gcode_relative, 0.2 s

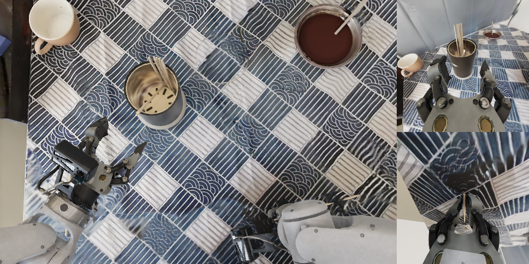R 193 -172 12, -1 0 -100, 96 28 -1, 8. L 365 145 186, 83 -53 -17, -54 -84 -1, 71. Camera 292 -6 866, 11 2 -99, 0 -100 -2

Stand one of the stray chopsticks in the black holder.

T1 G91 G1 X-0.4 Y0.0 Z-0.3 A0.0 B0.0 C0.0 S0.0
T2 G91 G1 X0.0 Y0.0 Z0.0 A0.0 B0.0 C0.0 S69.7
